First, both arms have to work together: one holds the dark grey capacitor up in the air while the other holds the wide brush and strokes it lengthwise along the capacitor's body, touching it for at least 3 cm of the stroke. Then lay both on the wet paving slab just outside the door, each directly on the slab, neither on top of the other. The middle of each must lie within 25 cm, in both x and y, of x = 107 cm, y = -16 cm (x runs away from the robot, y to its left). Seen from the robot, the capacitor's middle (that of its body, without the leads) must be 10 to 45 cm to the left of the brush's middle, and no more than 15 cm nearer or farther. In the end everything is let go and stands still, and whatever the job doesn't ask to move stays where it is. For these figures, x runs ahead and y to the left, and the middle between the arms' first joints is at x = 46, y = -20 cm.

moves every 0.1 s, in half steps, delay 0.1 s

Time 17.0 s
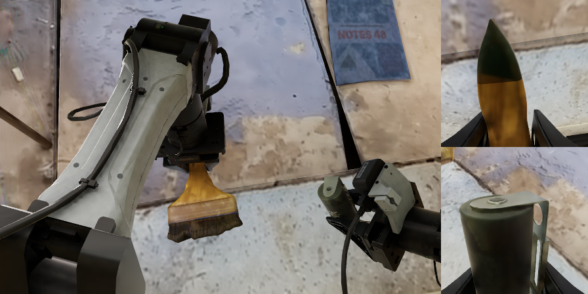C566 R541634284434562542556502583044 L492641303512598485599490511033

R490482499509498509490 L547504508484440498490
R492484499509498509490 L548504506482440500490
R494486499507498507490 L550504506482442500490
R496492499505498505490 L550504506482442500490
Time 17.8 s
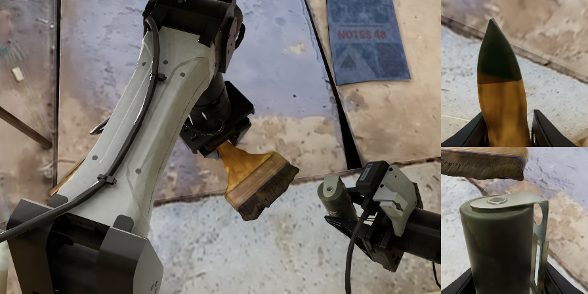C566 R540632284431558544554500584044 L502634307519598489577492563033

L543512491484468498490
L540514487486480498490
L538518485486488498490
L539516483488494498490
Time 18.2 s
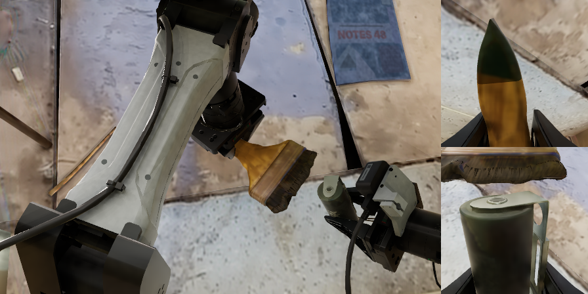C566 R540632284431558544554500584044 L506632306520597489568494573033

L538516485490496497490
L534514486490498497490
L528516487490498497490
L528514487492500497490
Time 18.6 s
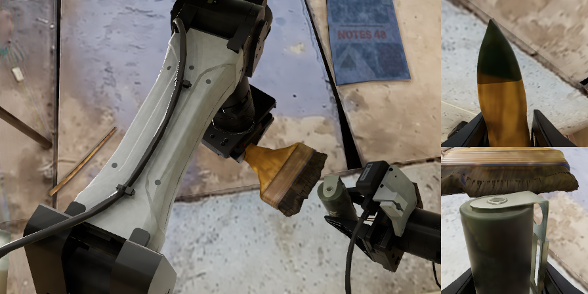C566 R540632284431558544554500584044 L509632305520597488567495574033

L528512485492500497490
L530510486492500497490
L526510487492500497490
L521510491492500497490
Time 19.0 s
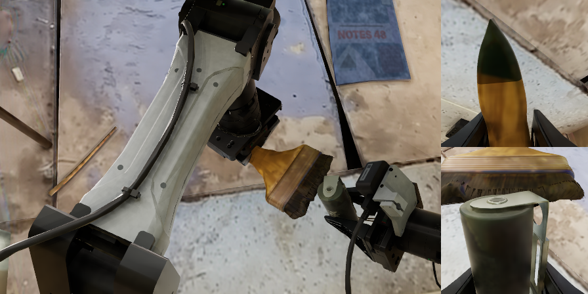C566 R540632284431558544554500584044 L510632304520597488566496575033

L521510491494502497490
L521510493495502495490
L521512493495502495490
L521512493495502495490
L521512493494502497490
L519510490492502497490
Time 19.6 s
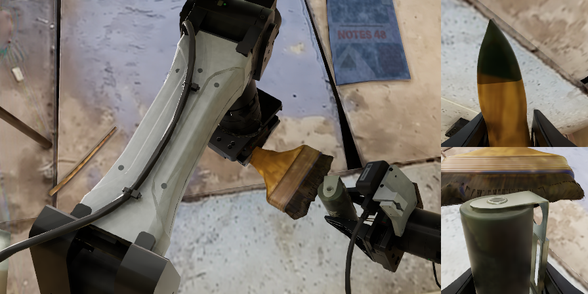C566 R540632284432558544555500584044 L510632303519597488566496575033

L519510492495502495490
L517506494495502493490
L513502494497502494490
L511502493497502496490
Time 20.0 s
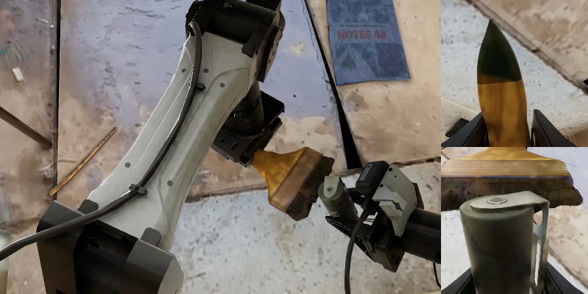C566 R541632284432559544555500583044 L511633303519597487566498575033

L511506491497502496490
L513508492497502496490
L518520488497502496490
L520530484495500495490
L521538477494500497490
R496498499 L519538474
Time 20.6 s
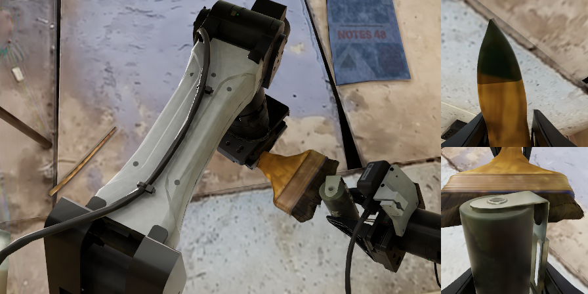C566 R541632284433559545556500583044 L515637303521597486567496574033

R496498499 L517534474
R496496499 L513530475
R494496499 L513526477
R496496499 L511524477
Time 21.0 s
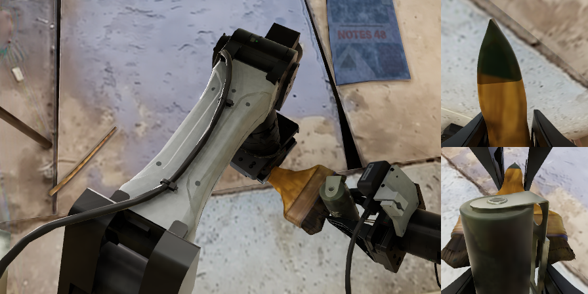C566 R541633284433559545556501583044 L519645300521596483567498574033

R496496499 L504526482
R496496501 L500528486
R498496502 L481532508505494505490
L466538528507490507490
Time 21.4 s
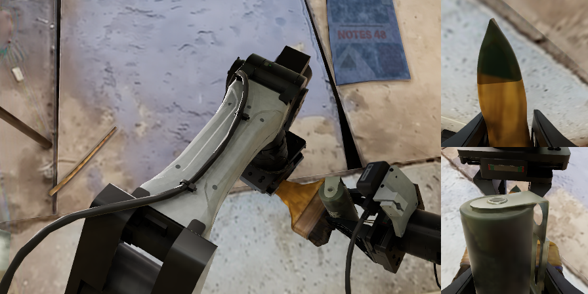C566 R540632284431558544555501583044 L523652297523596482568498574033

L452538558508482515490
R504502502 L442542575507476523490
R504504501 L433544594509470527490
R504504501 L430534608514466530490
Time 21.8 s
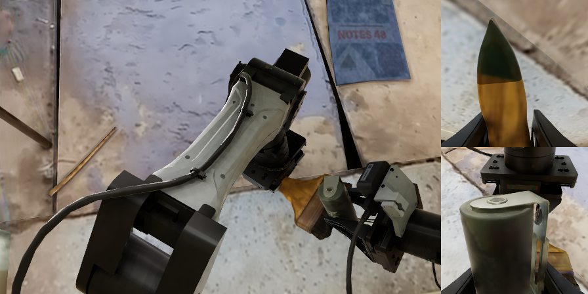C566 R540632284431557544555501584044 L524658303523596483563498577033

R504504501 L429528614516466532490
R504504501 L427526616516464534490
R504504501 L428524590514470532490
R504502501 L424526589514470534490
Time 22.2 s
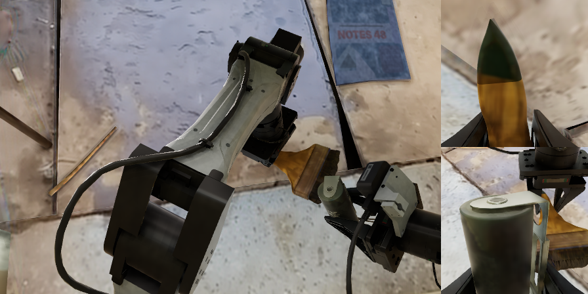C566 R540632284431557544554501584044 L522662317518598490553499585033

L424524591514470534490
L425526599514468534490
L421524583512472532490
L425528569513476528490
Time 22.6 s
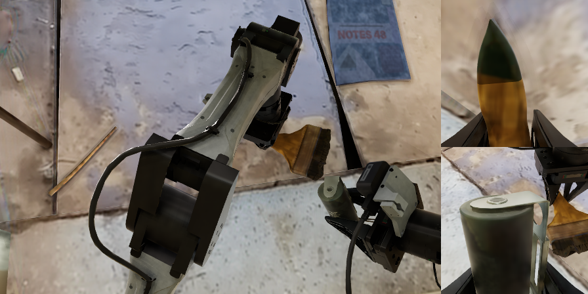C566 R540632284431558544555501584044 L520665327512599493543501590033

L428528557513480526490
L431526552511482526490
L433526550509484523490
L432522546509486523490
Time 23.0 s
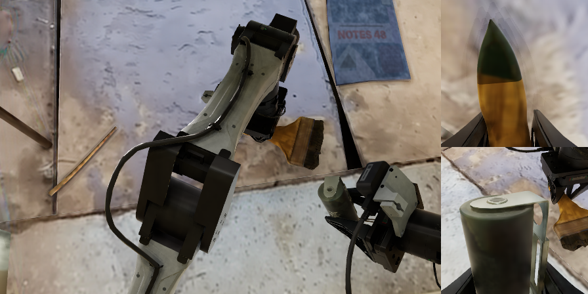C566 R541632284432558544555501584044 L520669331510599495539501592033

L430518539509488523490
L431516535509488521490
L433516534509490521490
L433520532507490521490
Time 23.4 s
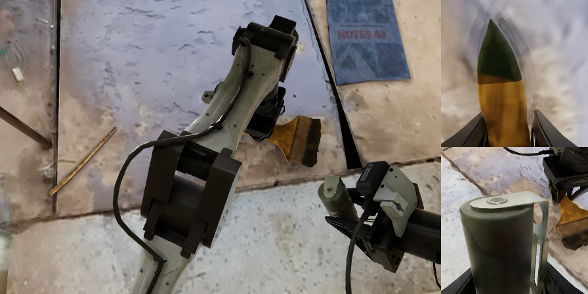C566 R541632284432558544555501584044 L519671332509600495537501593033

L435522532507490521490
L435518532508490519490
L435510534510492519490
L437504534510492519490
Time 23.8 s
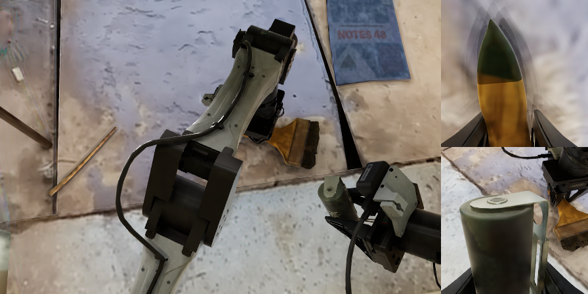C566 R541632284432558544555501584044 L519673332508600494537503593033

L435504534510492519490
L435504534510492519490
L442504527508492517490
L457504519506496515490
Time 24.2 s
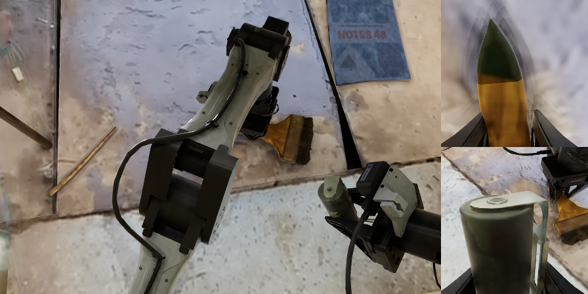C566 R541632284432558544555501584044 L514674335505600496534502594033

L479502509505500511490
L491502505503502508490
hold
hold
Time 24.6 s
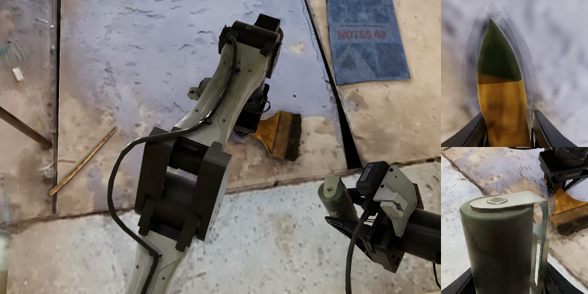C566 R541632284432558544555501584044 L511674337500600498533502594033

L504500497
L504498497
L504498497
L502498498
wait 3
L502496500500500498540
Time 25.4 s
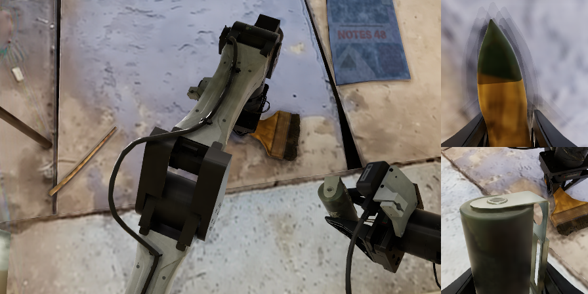C566 R541632284432558544555501584044 L510674337499600498533502594033

L502492500500500498540
L501478496500500498539
L499464492500500498510
R489504507499500496490 L487442478
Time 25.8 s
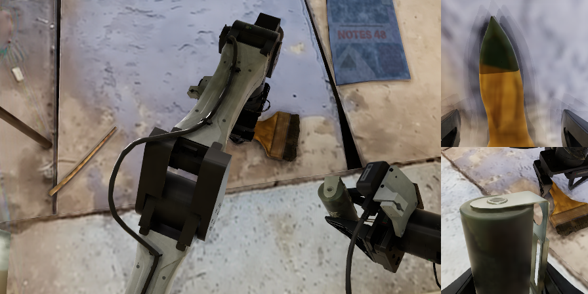C566 R541632284432558544555501584044 L510674336499600498533502594079

R478510513495500493490 L479418473
R478512513493504493490 L477408473
R468524516483508488490 L460414467504500497500
R456534525478510481490 L441434456
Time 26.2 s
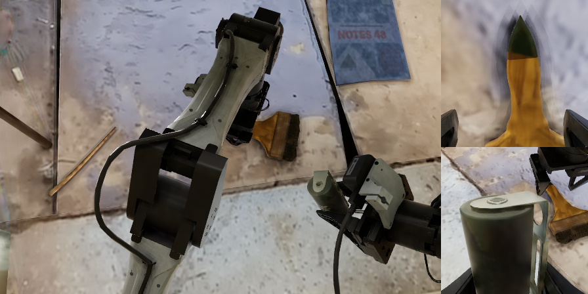C566 R536632287432560543551496586044 L508664332499600498534502594079

R450544528473512478490 L426450450
R453552534469518474490 L422452452
R456548545474522470490 L422454450
R455540551478522467490 L424454450
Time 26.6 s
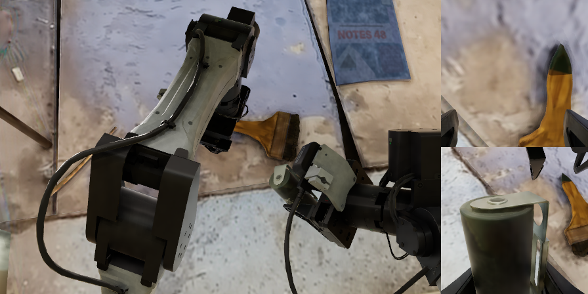C566 R524638291439572532547501588044 L497659324499600497533503594079

R477528541485522474490 L444464463
R476526543489520474490 L447468461
R466526548489516472490 L441470454
R449530554488512470490 L427466444
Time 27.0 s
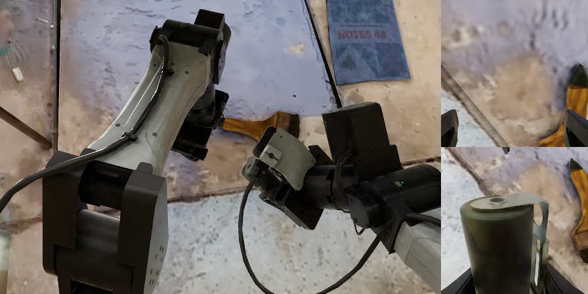C566 R516643297450583526550503586044 L488655318499600496533504594079

R470524543493514477490 L442466462
R473524539493514477490 L444468463
R464524542491512473490 L442472452
R447530550490510470490 L429470442
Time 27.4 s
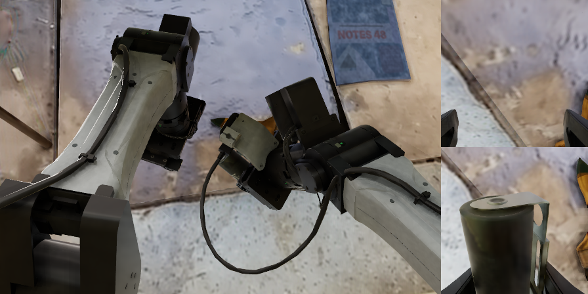C566 R507647303460590520551504586044 L478651312499600497533503594079

R467526538495510477490 L445472459
R469524540495510475490 L447472457
R462524544493510473490 L444476448
R445530553492508471490 L431474441
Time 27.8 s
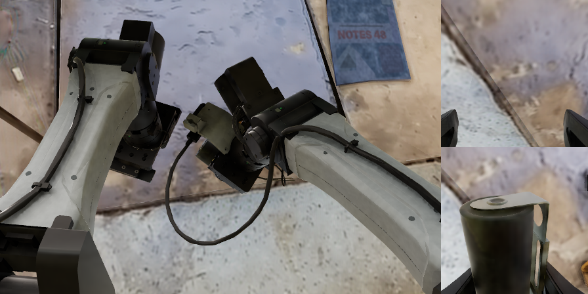C566 R498651308472595513552504585044 L469647307500600499532501595079

R465526536495508477490 L448476453
R465526538497508477490 L450478449
R458524543495508473490 L447480445
R441532553494506471490 L436476437
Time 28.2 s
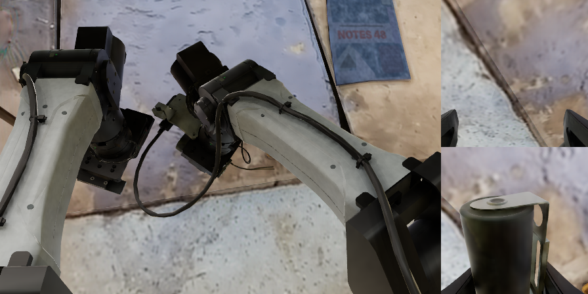C566 R490655314483598505553505584044 L459643302500600499532501595079

R461532535497506477490 L456480452
R471538535499506480490 L458482452
R478534533499506480490 L456486448
R471540537501504480490 L451484445
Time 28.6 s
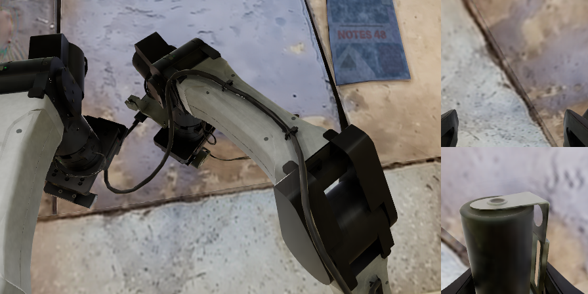C566 R482660319492600499554505584044 L450640296500600500532500595079

R481536524502504484490 L467486457
R494538513502502486490 L480490465
R503534510503504490490 L486496466
R507534509505504491490 L484496466
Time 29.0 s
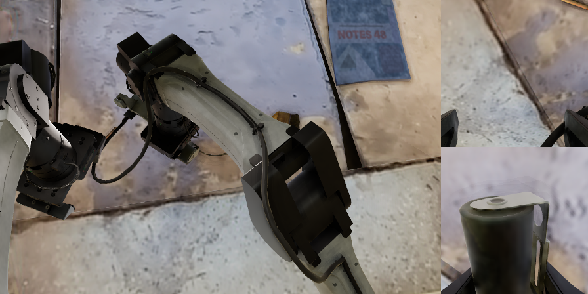C566 R478665321496600497554505584044 L445638293500600500533500594079

R509536505503502490490 L486494468
R510538503504502488490 L490494470
R514542498500502488490 L493496473
R514544498500502488490 L493496475
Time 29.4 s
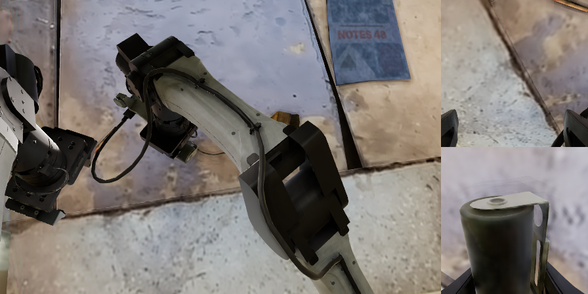C566 R478667322496600498554504584044 L443637291500600500533500594079

R515544496500502488490 L491496473
R515544494500502488490 L491496473
R517542492500502488490 L493496473
R517538492500502488490 L499496476
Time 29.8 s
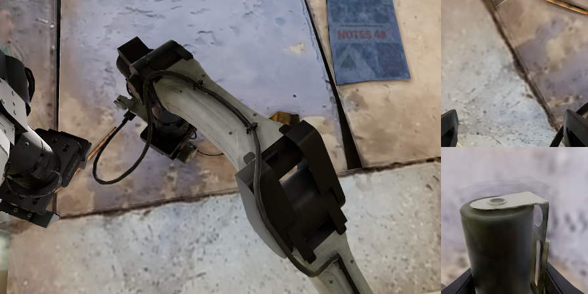C566 R477669323496600499554504584044 L441637291500600500534500594079

R517532492500502488490 L501498478
R517528494500502488490 L503500478
R517528494500502488490 L503500480
R517528494500502488490 L503500480
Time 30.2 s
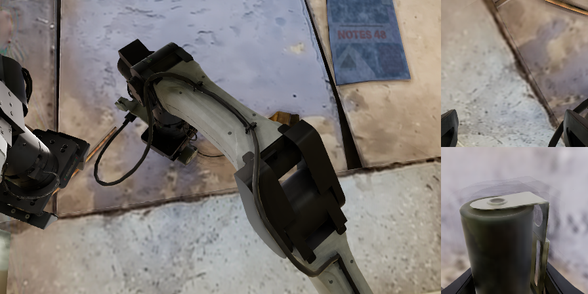C566 R478670323496600498555503584044 L441637290500600499534501594079

R515526494499502490490 L502498484
R510518497501502494490 L501500490
R504506501 L501502494
hold
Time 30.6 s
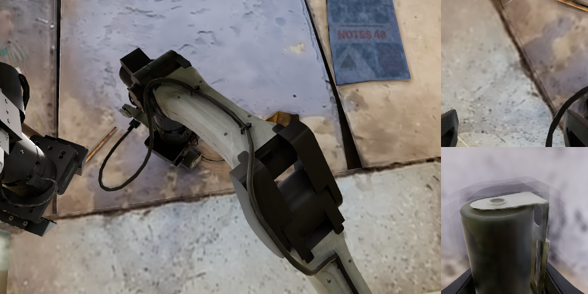C566 R480673322501600498555501583044 L441636288500600499533501594079

R500496500
R498496500
R498496500
R498494500
R498496502
R498496502
R498494502
R498494502
R498496500
R498496502
R498496500
R500496500
R500496500
R500496500
R500496500
hold
R500492500500500500534
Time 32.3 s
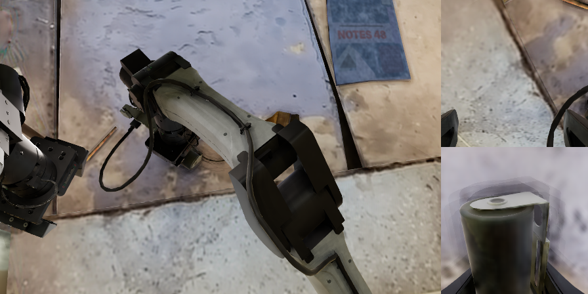C566 R480674322501600498556501583044 L441637288500600499533501594079

R500490500500500500534
R500472502500500500527
R498454504
R498422504
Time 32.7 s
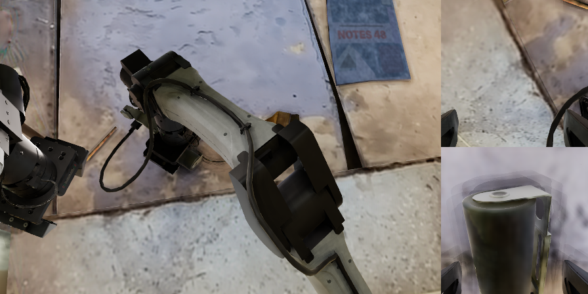C566 R480672321503600496556502583077 L441637287500600499533501594079

R498402502505500505500
R509390489507500505500
R514380484511500507500
R517394480509500507500
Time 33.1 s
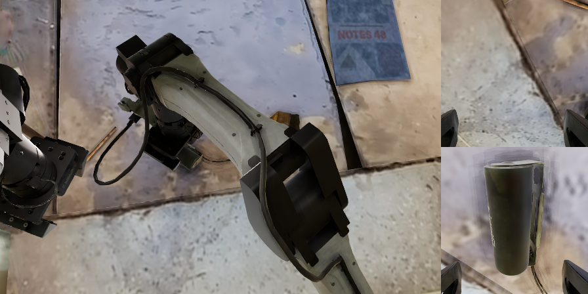C566 R482658319502600497556501583077 L441637287500600499533501594079

R519420476
R514464482
R510494487
R507502493
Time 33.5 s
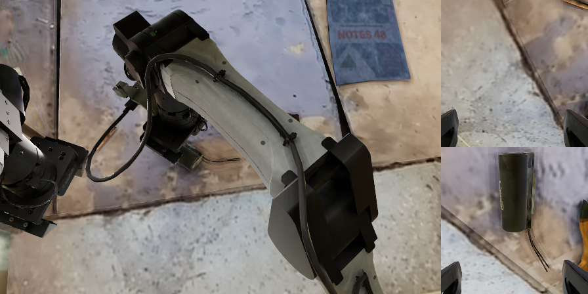C566 R484648317500600500556500583077 L441637287500600499533501594079

R505498495
R504496497
R502498496
R502498496
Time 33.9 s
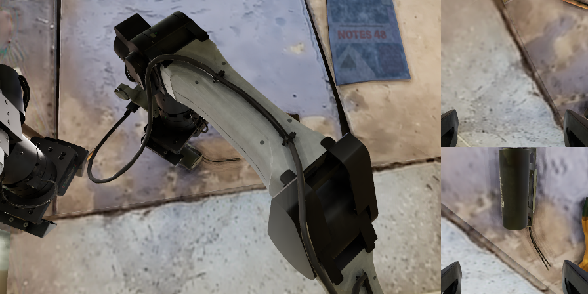C566 R484648316500600499556500583078 L441637287500600499533501594079

R502498498
hold
hold
hold
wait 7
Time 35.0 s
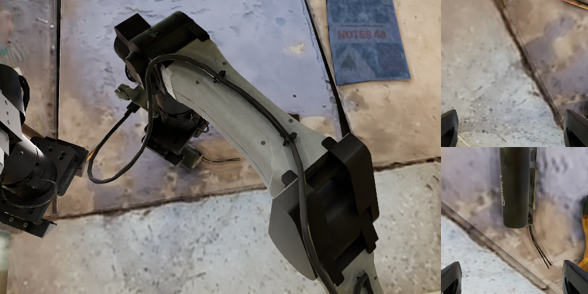C566 R484648316500600499556501583078 L441637287500600499533501594079

hold
hold
hold
hold
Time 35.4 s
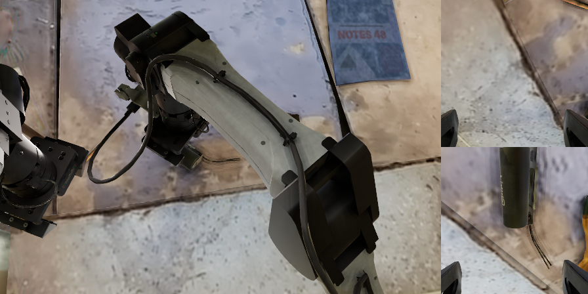C566 R484648316500600499556501583078 L441637287500600499533501594079

hold
hold
hold
hold
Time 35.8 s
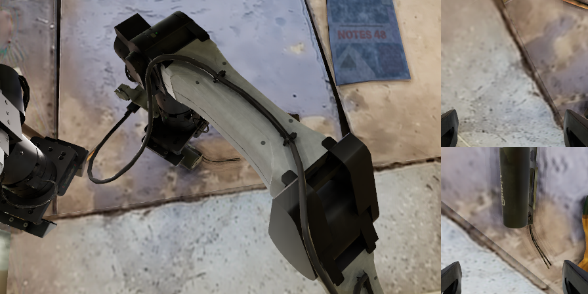C566 R484648316500600499556501583078 L441637287500600499533501594079

hold
hold
hold
hold
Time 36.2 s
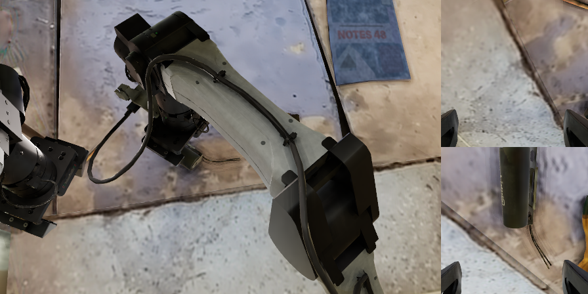C566 R484648316500600499556501583078 L441637287500600499533501594079

done
